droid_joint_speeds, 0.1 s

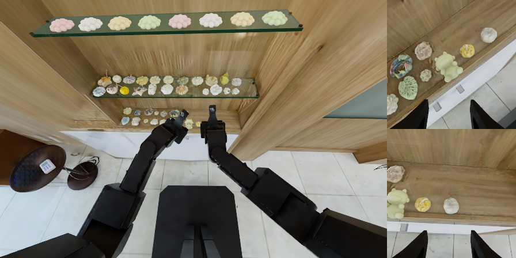R joints -10 8 49 -94 -2 -47 53, 527 -55 206, 74 -3 -67, 3 -100 7, 43. L joints 0 -9 -18 100 -1 -18 -50, 513 84 204, 65 -31 -70, -58 -79 -20, 41. Torso joints 20. Base. Camera 218 25 716, 49 1 -87, 1 -100 0

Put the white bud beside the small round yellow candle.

[0.01, 0.02, 0.00, 0.00, -0.01, 0.00, 0.00, 0.56, 0.00, 0.00, 0.00, 0.00, 0.00, 0.00, 0.00, 0.57, 0.000, 0.000, 0.000, 0.00]
